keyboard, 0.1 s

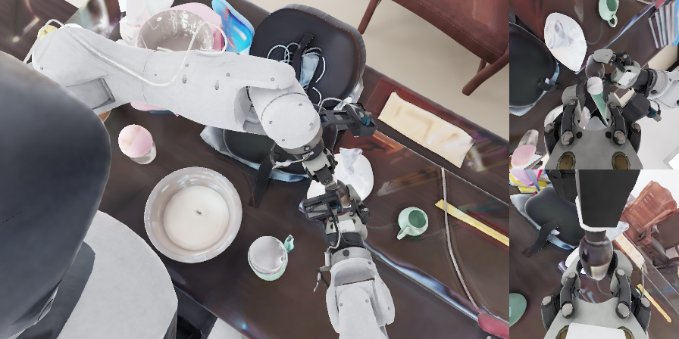R 180 814 217, -1 38 93, 89 -41 18, 48. L 142 735 229, 43 88 -20, 31 -35 -89, 28. Camera 1007, 0 95 32, 100 0 0

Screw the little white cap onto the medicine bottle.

R> x42 L> d1 f2 s1 x6
